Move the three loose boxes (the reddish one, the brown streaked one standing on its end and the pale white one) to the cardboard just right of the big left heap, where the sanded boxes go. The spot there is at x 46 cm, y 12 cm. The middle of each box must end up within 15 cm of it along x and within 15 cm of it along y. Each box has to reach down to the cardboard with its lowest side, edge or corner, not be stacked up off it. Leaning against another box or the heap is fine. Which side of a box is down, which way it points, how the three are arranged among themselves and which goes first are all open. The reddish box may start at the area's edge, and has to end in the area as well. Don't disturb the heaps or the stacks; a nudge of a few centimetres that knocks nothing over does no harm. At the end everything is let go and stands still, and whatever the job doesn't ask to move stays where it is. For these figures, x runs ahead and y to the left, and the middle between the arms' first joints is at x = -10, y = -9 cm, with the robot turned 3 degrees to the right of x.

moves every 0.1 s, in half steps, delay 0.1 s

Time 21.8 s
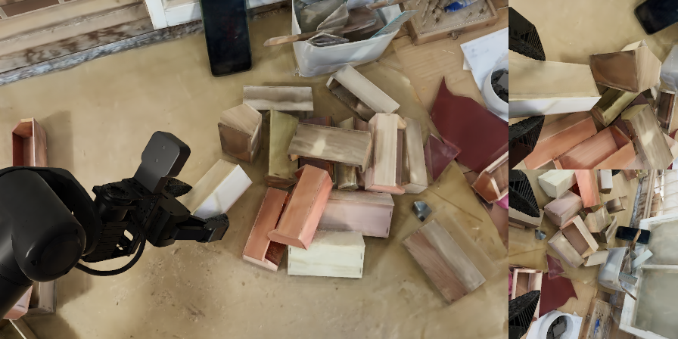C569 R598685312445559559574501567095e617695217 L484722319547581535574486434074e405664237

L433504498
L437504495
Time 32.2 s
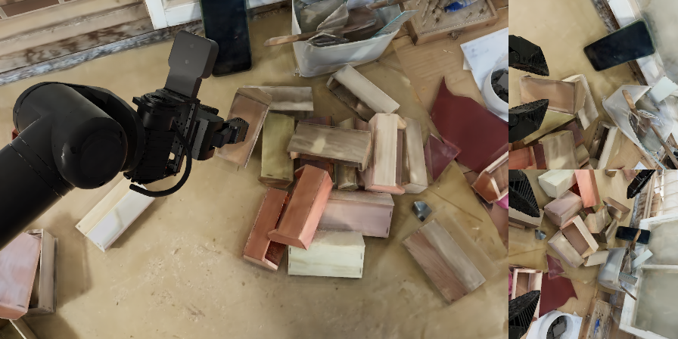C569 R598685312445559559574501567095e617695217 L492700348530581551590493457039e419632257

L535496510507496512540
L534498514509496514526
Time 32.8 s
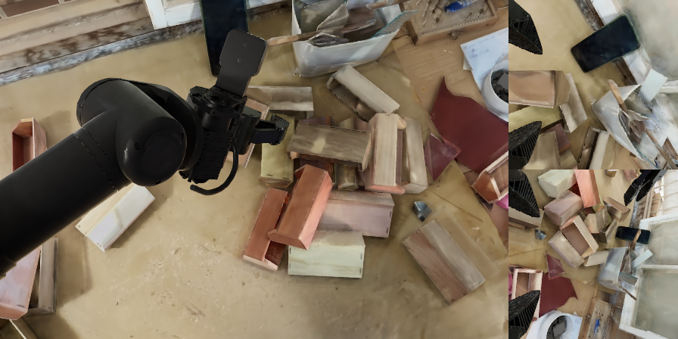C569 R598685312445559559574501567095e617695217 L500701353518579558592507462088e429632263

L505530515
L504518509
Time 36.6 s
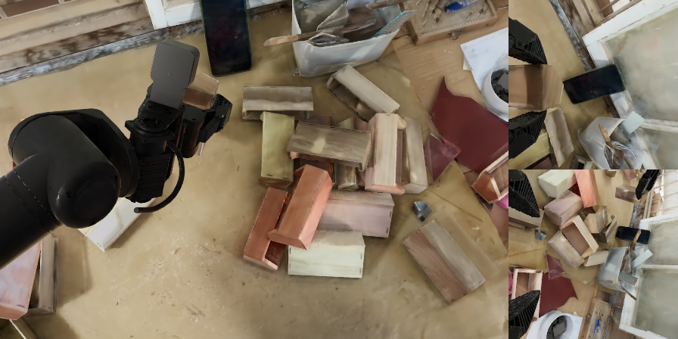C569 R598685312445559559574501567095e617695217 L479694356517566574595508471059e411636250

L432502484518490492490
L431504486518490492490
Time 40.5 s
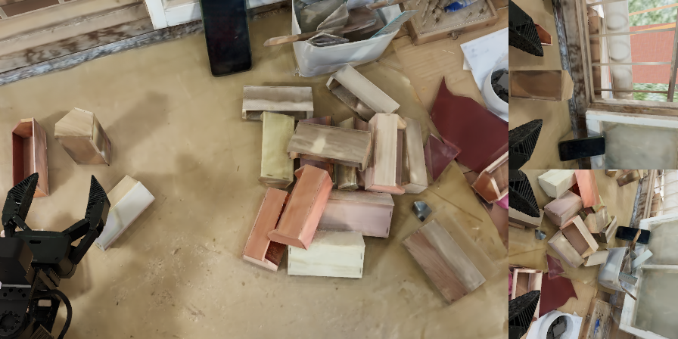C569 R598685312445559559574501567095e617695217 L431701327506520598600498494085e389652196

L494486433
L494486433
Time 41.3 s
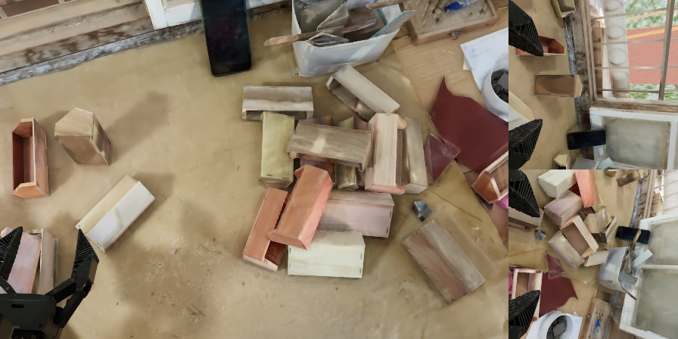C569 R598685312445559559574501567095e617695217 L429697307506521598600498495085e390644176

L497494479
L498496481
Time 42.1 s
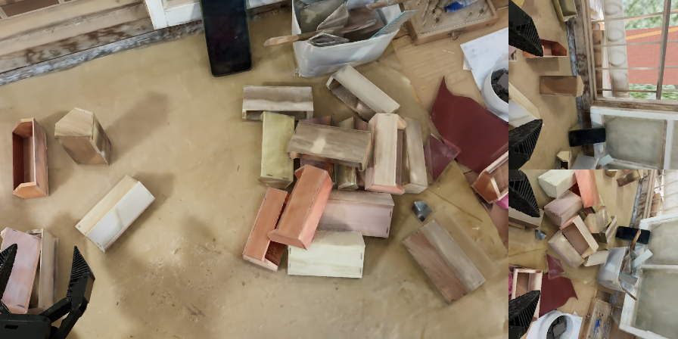C569 R598685312445559559574501567095e617695217 L429696300506521598600498495085e392641170

hold
hold
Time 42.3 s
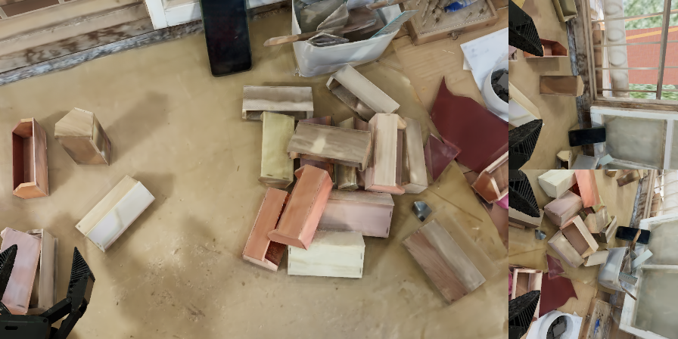C569 R598685312445559559574501567095e617695217 L429696300506521598600498495085e392641170

hold
hold
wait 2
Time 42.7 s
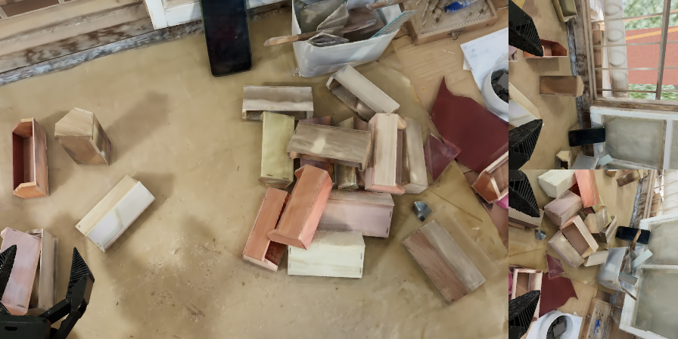C569 R598685312445559559574501567095e617695217 L429696300506520598600498495085e392641170

hold
hold
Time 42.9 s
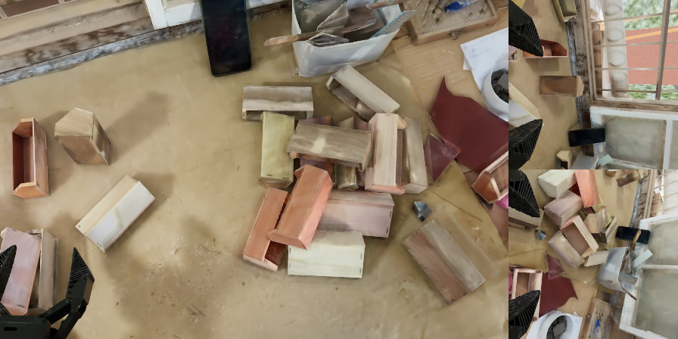C569 R598685312445559559574501567095e617695217 L429696300506520598600498495085e392641170

hold
hold
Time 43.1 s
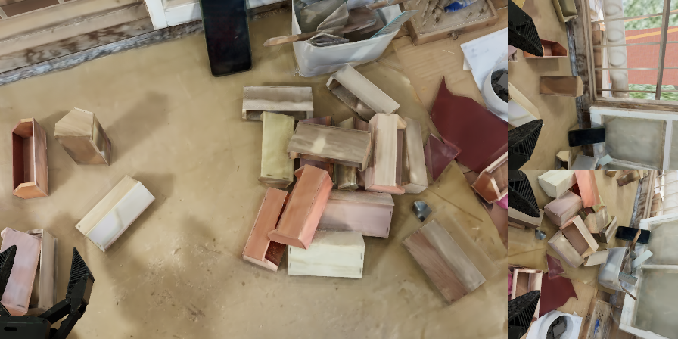C569 R598685312445559559574501567095e617695217 L429696300506520598600498495085e392641170

hold
hold
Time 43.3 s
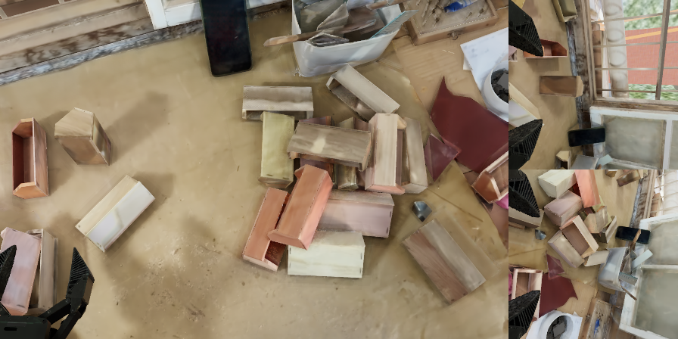C569 R598685312445559559574501567095e617695217 L429696300506520598600498495085e392641170

hold
hold
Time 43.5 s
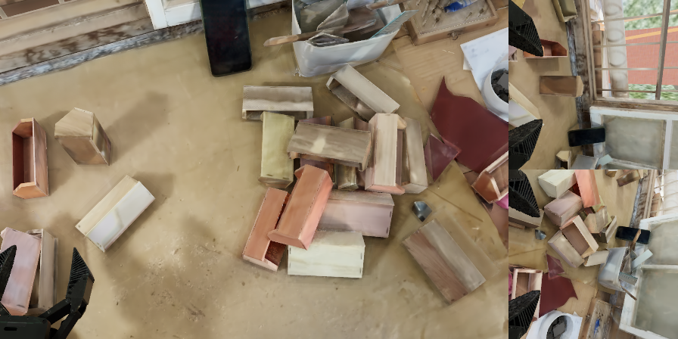C569 R598685312445559559574501567095e617695217 L429696300506520598600498495085e392641170

done
